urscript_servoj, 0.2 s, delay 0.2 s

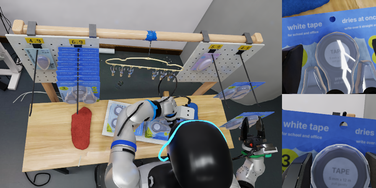R joints 22 -30 -31 -2 63 -37 47, 190 -339 326, 86 9 49, 5 -99 10, 46. L joints -93 8 -91 32 -52 32 -39, 241 -133 119, -15 -52 -84, -97 24 2, 63. Camera -5 194 939, 41 -19 -89, -4 -98 19
servoj([0.3921, -0.5302, -0.5494, -0.0286, 1.1024, -0.6491, 0.8239]) # right
rq_move(108) # right
servoj([-1.6230, 0.1445, -1.5808, 0.5521, -0.9070, 0.5525, -0.6759]) # left
rq_move(53) # left

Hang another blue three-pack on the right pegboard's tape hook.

servoj([0.4054, -0.5626, -0.5666, -0.0647, 1.1136, -0.6186, 0.7838]) # right
rq_move(167) # right
servoj([-1.5708, 0.0594, -1.6331, 0.7435, -0.8230, 0.3944, -0.7802]) # left
rq_move(52) # left
